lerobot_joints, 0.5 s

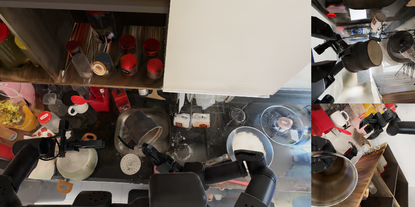R joints -60 -38 119 -124 13 18 -60, 289 111 248, 54 77 35, 28 -55 78, 7. L joints -35 94 -60 -93 103 53 -80, 290 314 264, 12 -99 0, -12 -1 99, 47. Camera 74 54 1197, 43 1 -90, 5 -100 1
{"right_j1.pos": -60.4, "right_j2.pos": -38.2, "right_j3.pos": 119.3, "right_j4.pos": -124.5, "right_j5.pos": 13.2, "right_j6.pos": 17.9, "right_j7.pos": -60.1, "right_grip.pos": 7, "left_j1.pos": -35.2, "left_j2.pos": 94.3, "left_j3.pos": -59.9, "left_j4.pos": -92.9, "left_j5.pos": 103.1, "left_j6.pos": 52.8, "left_j7.pos": -80.4, "left_grip.pos": 45}

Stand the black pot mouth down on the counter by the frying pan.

{"right_j1.pos": -60.2, "right_j2.pos": -37.6, "right_j3.pos": 119.5, "right_j4.pos": -123.4, "right_j5.pos": 14.3, "right_j6.pos": 17.1, "right_j7.pos": -61.2, "right_grip.pos": 0, "left_j1.pos": -34.9, "left_j2.pos": 87.6, "left_j3.pos": -59.9, "left_j4.pos": -93.5, "left_j5.pos": 102.4, "left_j6.pos": 54.6, "left_j7.pos": -83.3, "left_grip.pos": 47}
